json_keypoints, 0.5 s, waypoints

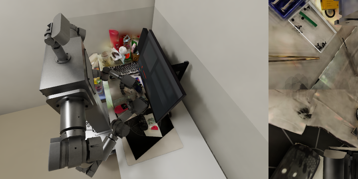R 336 -87 38, -11 19 -98, -99 2 12, 97, tips -60 -40 150, -91 -152 147, -65 -169 144, -6 -90 64. L 326 63 28, -21 -16 -96, 94 -32 -14, 98, tips -59 60 142, -82 170 130, -59 195 128, -11 105 32. Camera 181 -537 973, 16 55 -82, 96 -28 0
{"right": {"points": [350.2, -110.0, 155.4, 394.8, -88.6, 31.3, 278.2, -86.3, 45.5], "thumb": [-60.1, -40.0, 149.6], "index": [-90.7, -152.1, 147.3], "middle": [-65.0, -169.3, 144.3], "ring": [-5.6, -90.0, 63.8]}, "left": {"points": [350.8, 82.4, 143.4, 381.2, 43.7, 19.2, 271.1, 81.8, 36.2], "thumb": [-59.5, 60.5, 142.2], "index": [-81.5, 169.7, 130.2], "middle": [-59.1, 194.7, 128.0], "ring": [-11.1, 104.9, 32.4]}}

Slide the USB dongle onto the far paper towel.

{"right": {"points": [342.6, -100.3, 159.3, 377.0, -80.0, 31.5, 260.7, -90.5, 53.8], "thumb": [-60.0, -39.6, 149.7], "index": [-90.5, -151.8, 147.3], "middle": [-65.9, -170.8, 144.4], "ring": [-5.6, -90.1, 64.0]}, "left": {"points": [349.9, 82.1, 141.2, 380.1, 44.0, 16.3, 268.7, 82.8, 34.5], "thumb": [-59.0, 61.0, 141.8], "index": [-81.4, 169.4, 130.2], "middle": [-59.1, 194.6, 128.0], "ring": [-11.1, 104.9, 32.3]}}
